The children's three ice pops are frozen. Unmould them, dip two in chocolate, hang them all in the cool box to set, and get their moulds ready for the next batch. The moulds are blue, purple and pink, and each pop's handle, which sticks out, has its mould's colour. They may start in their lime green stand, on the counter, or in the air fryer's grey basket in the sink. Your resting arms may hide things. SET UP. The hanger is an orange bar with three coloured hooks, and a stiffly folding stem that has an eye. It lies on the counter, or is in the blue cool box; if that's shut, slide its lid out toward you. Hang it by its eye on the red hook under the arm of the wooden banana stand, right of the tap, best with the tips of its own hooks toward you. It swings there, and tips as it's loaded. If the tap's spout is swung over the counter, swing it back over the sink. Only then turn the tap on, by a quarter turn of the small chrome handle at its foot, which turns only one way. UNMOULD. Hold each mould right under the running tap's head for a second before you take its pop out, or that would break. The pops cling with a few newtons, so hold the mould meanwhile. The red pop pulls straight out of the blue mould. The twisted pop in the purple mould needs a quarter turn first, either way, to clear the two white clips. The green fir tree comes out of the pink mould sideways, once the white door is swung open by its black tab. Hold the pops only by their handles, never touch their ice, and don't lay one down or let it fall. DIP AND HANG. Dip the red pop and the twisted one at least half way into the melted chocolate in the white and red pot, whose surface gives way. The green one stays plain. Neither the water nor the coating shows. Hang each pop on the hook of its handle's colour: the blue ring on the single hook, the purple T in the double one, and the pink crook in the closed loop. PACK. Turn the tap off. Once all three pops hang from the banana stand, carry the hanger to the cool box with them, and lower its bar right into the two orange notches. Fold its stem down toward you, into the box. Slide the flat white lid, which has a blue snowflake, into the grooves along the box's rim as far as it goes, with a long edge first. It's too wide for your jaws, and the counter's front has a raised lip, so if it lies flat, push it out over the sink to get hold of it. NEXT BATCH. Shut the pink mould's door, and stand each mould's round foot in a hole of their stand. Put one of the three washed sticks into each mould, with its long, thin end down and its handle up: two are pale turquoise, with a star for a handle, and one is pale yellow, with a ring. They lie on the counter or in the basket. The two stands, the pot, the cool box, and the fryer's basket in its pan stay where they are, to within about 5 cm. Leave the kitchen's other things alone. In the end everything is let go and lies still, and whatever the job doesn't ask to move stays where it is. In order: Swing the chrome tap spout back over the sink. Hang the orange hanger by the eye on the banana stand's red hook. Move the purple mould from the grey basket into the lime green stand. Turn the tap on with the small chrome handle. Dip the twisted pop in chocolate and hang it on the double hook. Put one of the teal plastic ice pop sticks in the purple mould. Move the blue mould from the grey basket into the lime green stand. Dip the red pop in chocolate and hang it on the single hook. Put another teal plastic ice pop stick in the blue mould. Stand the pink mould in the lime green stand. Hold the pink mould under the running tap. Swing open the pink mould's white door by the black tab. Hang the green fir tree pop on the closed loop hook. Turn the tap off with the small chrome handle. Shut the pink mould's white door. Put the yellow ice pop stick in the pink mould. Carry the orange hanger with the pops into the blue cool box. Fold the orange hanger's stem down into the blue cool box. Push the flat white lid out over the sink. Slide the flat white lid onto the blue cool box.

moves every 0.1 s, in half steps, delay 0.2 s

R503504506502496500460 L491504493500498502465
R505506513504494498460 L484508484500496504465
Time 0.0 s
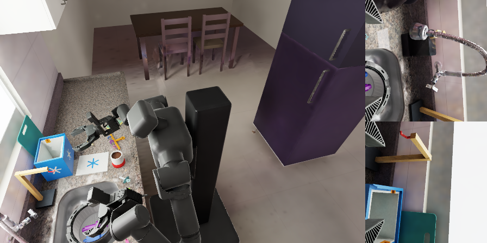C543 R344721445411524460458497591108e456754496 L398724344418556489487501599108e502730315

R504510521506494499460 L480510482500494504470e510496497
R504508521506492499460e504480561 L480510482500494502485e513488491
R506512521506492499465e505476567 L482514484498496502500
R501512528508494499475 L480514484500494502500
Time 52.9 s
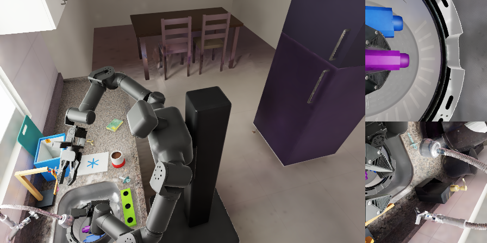C543 R357734392486559421402503519040e399665516 L369822373460591491476499597033e458737333

R543492549490464499500
R541492551490466501500
R541496551490466501500
R521500530494480499500
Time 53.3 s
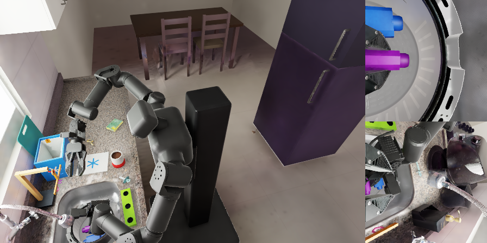C543 R367731402510553416400503491040e405668526 L369822373460591491476499597033e458737333

R517500526496482500500
R529496527494476499500
R523498531494480499500
R512502517498490500500
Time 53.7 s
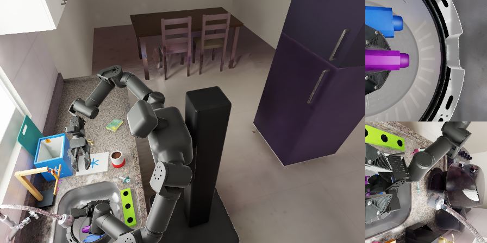C543 R373730409526549416404502472040e407671529 L369822373460591491476499597033e458737333

R511500513498490500500
R516498516496486500500
R512500515496488500500
R511502513498492500500
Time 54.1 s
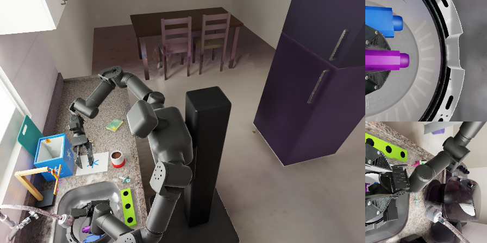C543 R377729413534546418408501462040e408672530 L369822373460591491476499597033e458737333

R511502511498492500500
R511500511498492500500
R509502511498492500500
R509500509498492500500
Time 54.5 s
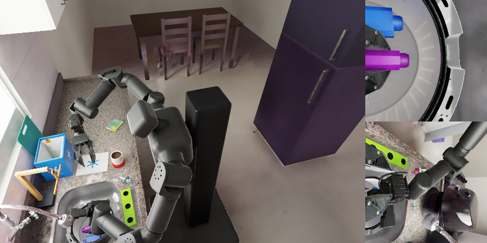C543 R379729415539545420410500456040e408673530 L369822373460591491476499597033e458737333

R504502504
hold
hold
hold
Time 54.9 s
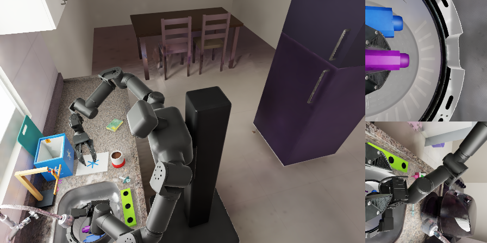C543 R380729417543544421412499452040e408674530 L369822373460591491476499597033e458736332

hold
L502456514
L505412527
L500388538504498504490
L503388532505496507490
L507414525513488513490
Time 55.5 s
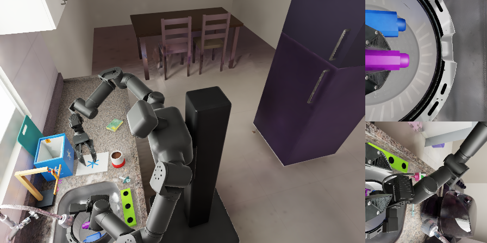C543 R380729417543544421412499452040e407674530 L370814376461592490475500597033e458736331

L510438515520482518490
L520468504522478518490
L516478502524478521490
L520484500524478519490
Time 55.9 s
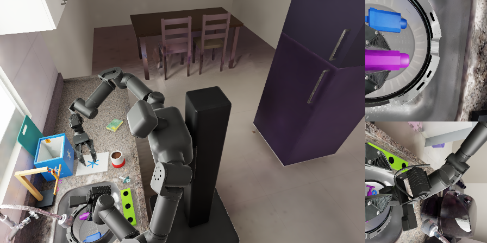C543 R380729417543544421412499452040e407674530 L371796381454589494468490594033e463736328

L520484500524476517490e560510486
L518484502524476519490
L520486502522478518490
L522488500522478516490
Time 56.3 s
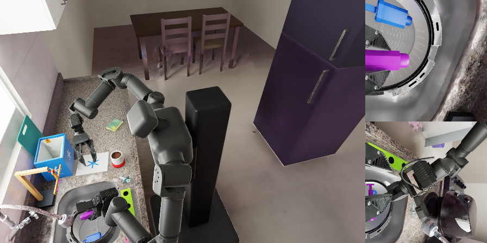C543 R380729417543544421412499452040e407674530 L373790380440580500454465582033e477739325

L518484498524478517490
L516484498526478517490
L515484494527476515490
L513484489527476513490
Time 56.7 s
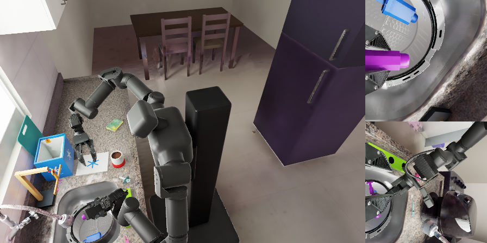C543 R380729417543544421412499452040e407674530 L376787380430572502449448569033e487741325

L509482489529478511490
L507482489531480509490
L504480484531480507490
L502480480531480507490
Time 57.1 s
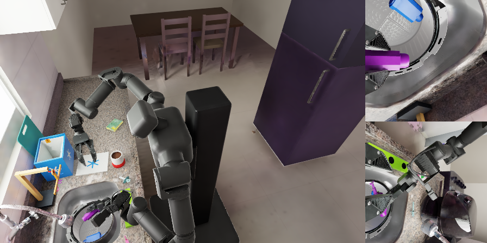C543 R380729417543544421412499452040e407674530 L378783378422563504445429545033e498743328

L498478478534480506490
L499480476534480504490
L495476473534482504490
L495478473536484502490
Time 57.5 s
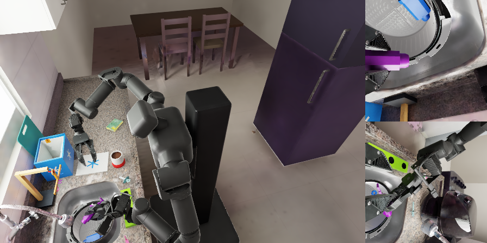C543 R380729417543544421412499452040e407674530 L378779373419558507444419519033e503743329

L491476467534484502490
L492476465534482502490
L491476467534482502490
L493476469534484502490
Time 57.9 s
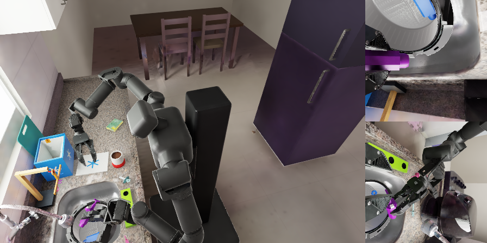C543 R380729417543544421412499452040e407674530 L377775369418555512444417494033e507742329

L491476467534484504490
L491476467534484504490
L493476467534484502490
L491474467534482502490
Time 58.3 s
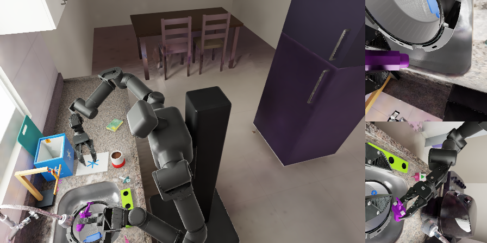C543 R380729417543544421412499452040e407674530 L375770362415550516447423464033e511743332

L491474467534482502490
L491476469536484502490
L491476467536484502490
L496488477520490502490
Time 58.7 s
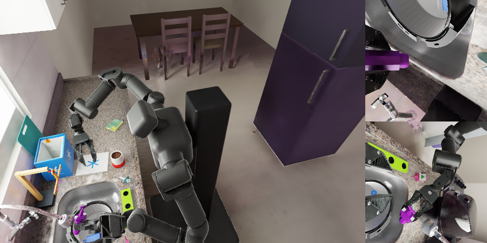C543 R380729417543544421412499452040e407674530 L374766357413546518452433443033e513745336

L499498488504496500490
L500504498
hold
hold
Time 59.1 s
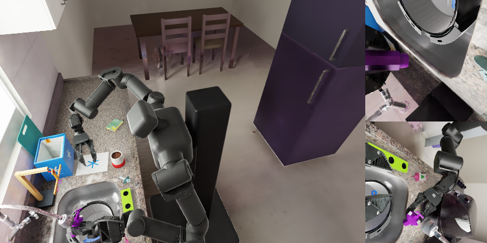C543 R380729417543544421412499452040e407674530 L373763353411542519457442430033e513747341

hold
hold
hold
hold
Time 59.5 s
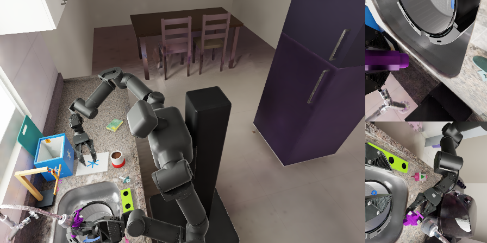C543 R380729417543544421412499452040e407674530 L373763353412543519457443430033e513747341

hold
hold
hold
hold
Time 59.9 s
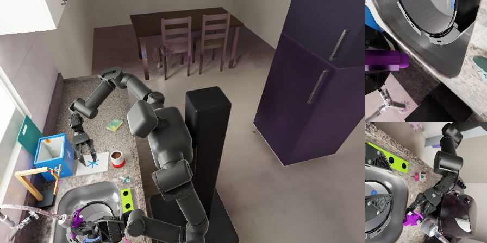C543 R380729417543544421412499452040e407674530 L373763353412543519457443430033e513747341

hold
hold
hold
hold
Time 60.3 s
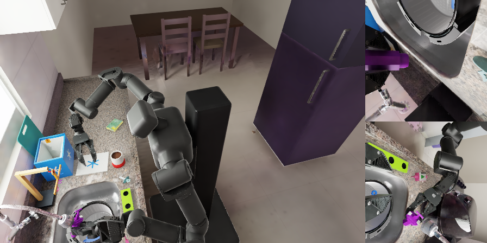C543 R380729417543544421412499452040e407674530 L373763353412543519457443430033e513747341

hold
L499502512504502496490e494502501
L497506546515512488490e476508501
L498506594530524479490e452514501
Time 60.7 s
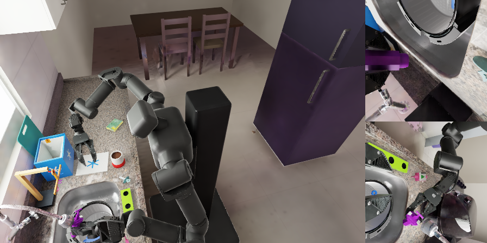C543 R380729417543544421412499452040e407674530 L373764353412543519457443430033e512747341

L502494631539536474490e432514501
L518476655544546468490e418512499
L536456657542550468490e414508499
L547444642535552474490e420502498
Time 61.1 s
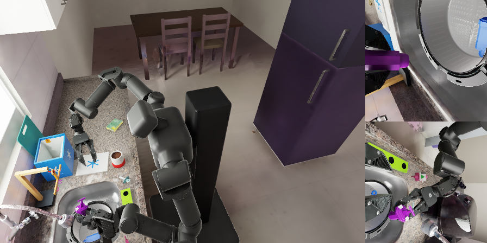C543 R380729417543544421412499452040e407674530 L375765375428550548434470431033e503749341

L549448610526544479490e434498499
L531464564515526488490e458498500
L513484526506510497490e482498500
L503496506
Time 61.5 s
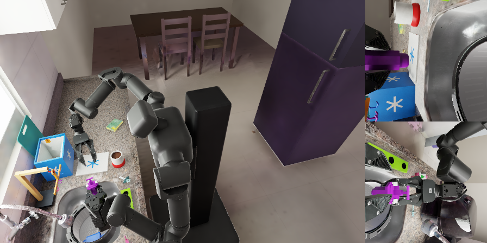C543 R380729417543544421412499452040e407674530 L385756401458546578411498454033e489750341

hold
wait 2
R509516477500506500500
R515530453500510500500
R523534452500508498500
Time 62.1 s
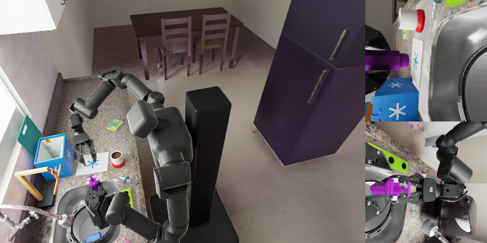C543 R380729417543544421412499452040e407674530 L385754403460545580410499456033e487750341

R515522471
R512518477500502498500
R511516473
R515516475
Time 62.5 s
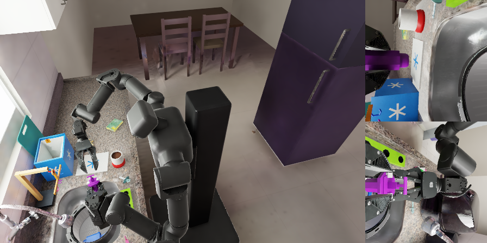C543 R383734408538543418410499457040e405675527 L386754403461545580410500456033e487750341

R512512479500502500500
R508510483
R509508487
R507508489
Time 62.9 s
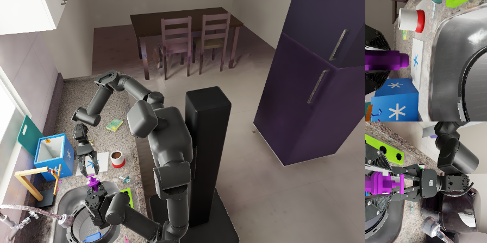C543 R384736404537543418409499458040e403675525 L386754403461545580410500456033e487750341

R505508488
R505508487
R503506488
R503502494500502500460
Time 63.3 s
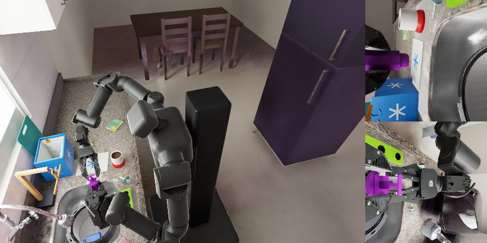C543 R386738401537543418409499458040e402676524 L386754403461545580410500456033e487750341

R500500500500502500460
R498500502500502500471
R496502502500502500487
R496502502500502500487
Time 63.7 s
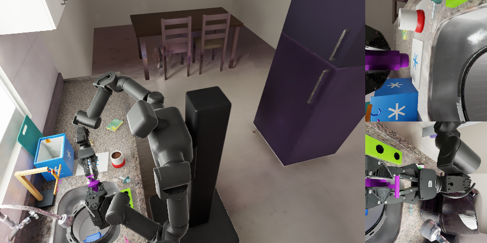C543 R387739400537543418409499459014e401676523 L386755403461545580410500456033e487750341

R496502502500500500487
hold
hold
hold
hold
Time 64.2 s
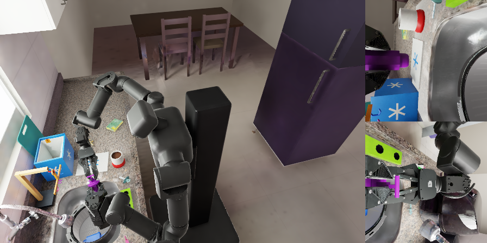C543 R387739400537543418409499458014e402676524 L386755403461545580410500456033e488750342

R496502500500516500490 L500500500500494500490
R496502500500532500490 L500500500500486500490
R500500504500536500490 L504498504500484500490
R500498504500534500490 L504498504500484500490e520520558
R500500504500534498490 L502498502500484500490e521522569
R500500504500534498490 L504498504504482498490
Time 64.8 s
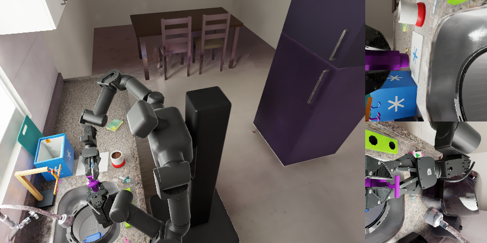C543 R386739399519543412402499479014e406676529 L385755403453546575415499447033e490752345

R500500502500534500490 L504498502502482500490
R500502502500536500490 L502500502500482500490
R500502504500536500490 L504500502500484500490
R500502504500534500490 L504500502500484498490
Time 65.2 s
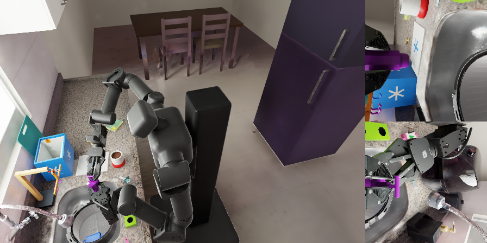C543 R386738400496542410400499504014e411677534 L385754403443545569423499436033e494755355

R500502502500534498490 L504500502500482498490
R498502502500534498490 L502500502500482500490
R500502502500534500490 L504502500500482500490
R500504502500536500490 L504502500500482500490
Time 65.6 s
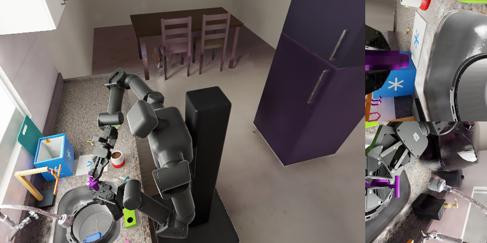C543 R385738400473542414404499530014e412679534 L384754403435546561431499427033e498756360

R498504502500536498490 L502502500500482500490
R498504500500534498490 L502502498500482498490
R500502500500520500490 L502500498500490498490e508500501
Le503498488
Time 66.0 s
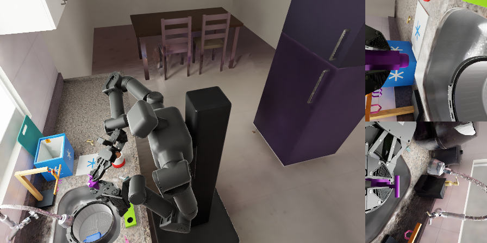C543 R385738400452542423415499553014e406681529 L384754403428545552441499419033e501756365

hold
hold
hold
hold
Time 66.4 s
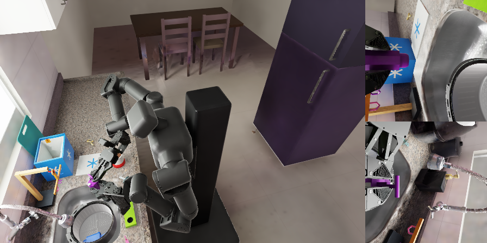C543 R385739400448542426418499558014e404682526 L385755403427546550444500417033e502756365

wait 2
R496490500
R496480500
R496464500
R498450498 L500506498
R496432496 L501510494
R498426496 L500510496
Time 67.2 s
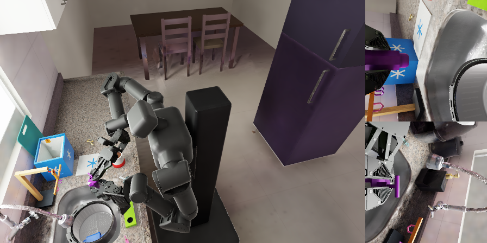C543 R385735401448544427419499558014e404679527 L385753403426545551443499418033e501756365

R498422496 L500508498
R498420496 L500506498
R499446494
R503474492
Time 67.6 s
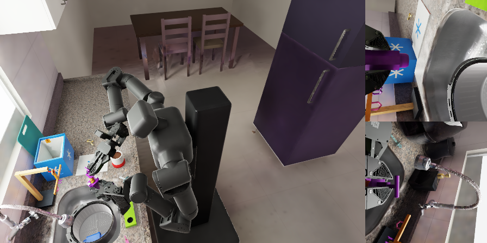C543 R385723401447544427419500559014e406674529 L385754403426546550444500417033e501756365

R507496495
R506498497
R506498497
R504498496
R504498496
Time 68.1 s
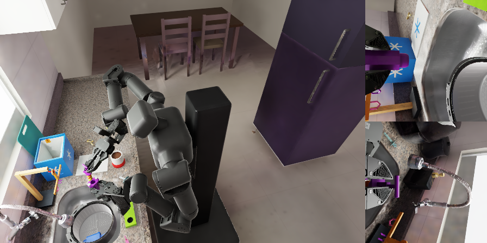C543 R384719401446543427419499559014e407671530 L385755402426546550444500417033e502756365

R502498498
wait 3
L505506487502504500490e511498491
L517518452502512500490e529492469
L529526413498514498490e543486450
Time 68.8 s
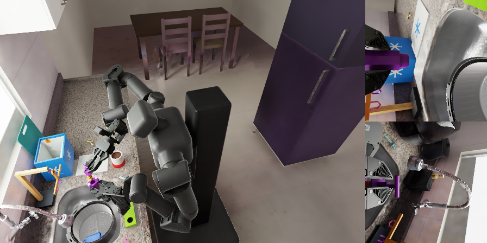C543 R385718401447542426419499558014e407671530 L385754403427545551443500418033e502755364

L525522414496510498490e535486455
L511510453e518492480
L502504484
hold
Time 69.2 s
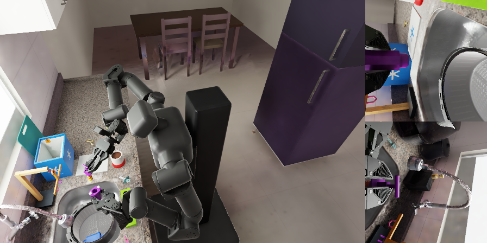C543 R385718401447542426419499558014e408671530 L390758391432545558435500424033e508754358

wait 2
R505508527500494500490
R510518555500490500490
R506524575502492498490
R503514549
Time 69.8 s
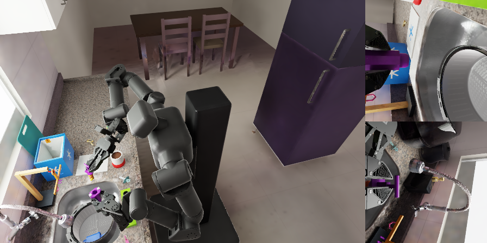C543 R386719403450542424416499554014e412673534 L390758390432546558435500424033e509753357

R501510546500496500490
R512518558500490500490
R506524575500494498490
R501514548
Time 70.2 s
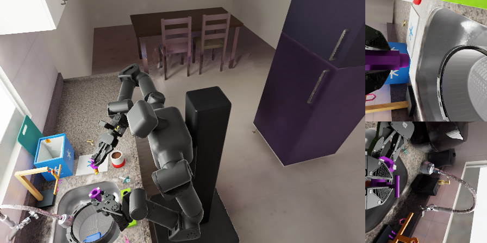C543 R389723414456543421412499548014e431681547 L390758390432546558435500424033e509753357

R501512546498496500490
R510518557500488500490
R504524575500494498490
R499514550
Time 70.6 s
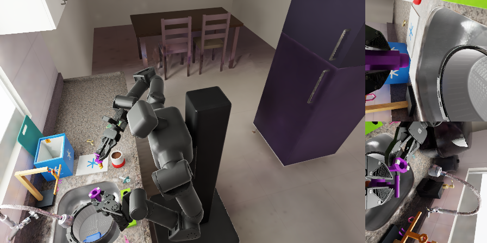C543 R390725423461542418410499543014e450689553 L390758390432546558435500424033e509753357

R503516549500498498490
R510520559500490500490
R504526575500492498490
R501518548
